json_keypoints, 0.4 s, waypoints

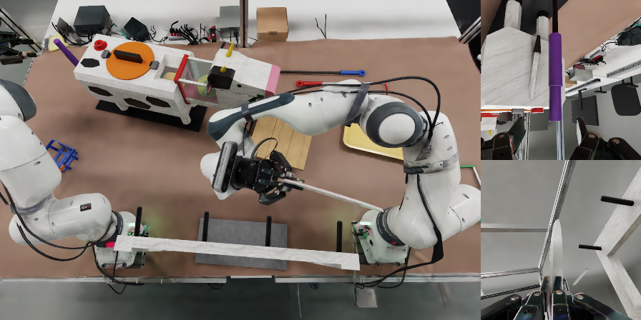R 40 -96 560, -37 -63 68, -93 28 -24, 5. L 624 794 368, 38 -82 -42, 91 42 1, 59. Camera -85 10 1040, 35 2 -94, 0 -100 -2
{"right": {"points": [83.5, -20.4, 478.2, 51.4, -99.8, 563.2, 27.8, -92.7, 557.2]}, "left": {"points": [577.5, 892.7, 418.3, 659.4, 810.6, 368.2, 587.7, 777.6, 367.3]}}

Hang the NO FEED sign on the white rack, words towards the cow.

{"right": {"points": [79.8, -20.2, 474.8, 44.1, -101.1, 556.6, 25.6, -95.4, 551.7]}, "left": {"points": [577.5, 892.6, 418.4, 659.3, 810.5, 368.2, 587.8, 777.6, 367.3]}}
